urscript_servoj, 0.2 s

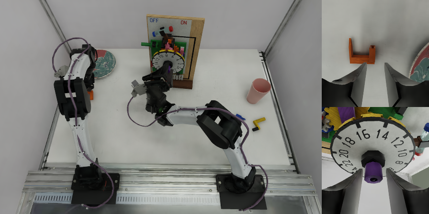R joints 54 124 78 49 62 -116, 422 5 249, 99 -12 3, 2 37 93, 44. L joints 6 134 117 -70 -30 -93, 462 410 57, -1 50 -86, 98 17 8, 32. Camera -169 18 962, 49 2 -87, 1 -100 -1
servoj([0.9458, 2.1560, 1.3682, 0.8605, 1.0780, -2.0234]) # right
rq_move(131) # right
servoj([0.1065, 2.3391, 2.0387, -1.2203, -0.5297, -1.6267]) # left
rq_move(165) # left

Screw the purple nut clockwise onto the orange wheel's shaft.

servoj([0.9446, 2.1573, 1.3683, 0.8580, 1.0790, -2.0138]) # right
rq_move(132) # right
rq_move(167) # left
